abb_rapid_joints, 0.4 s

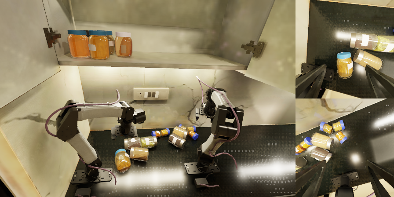R joints -20 70 70 -76 0 0, 220 -389 225, 23 -8 -97, -33 -94 0, 89. L joints -64 74 61 -76 -19 -72, 138 152 177, 30 14 -95, 16 -98 -9, 89. Camera -455 107 758, 87 -13 -47, -11 -99 6
T_ROB_R: MoveAbsJ [-19.9,70.3,69.7,-75.5,0.0,-0.4], vmax, fine, tool0;
T_ROB_R: g_MoveTo 89.4;
T_ROB_L: MoveAbsJ [-63.9,74.4,61.0,-76.4,-19.0,-72.4], vmax, fine, tool0;
T_ROB_L: g_MoveTo 89.2;

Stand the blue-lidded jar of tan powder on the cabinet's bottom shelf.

T_ROB_R: g_MoveTo 89.6;
T_ROB_L: MoveAbsJ [-58.9,76.2,48.8,-65.6,-14.2,-75.8], vmax, fine, tool0;
T_ROB_L: g_MoveTo 89.6;
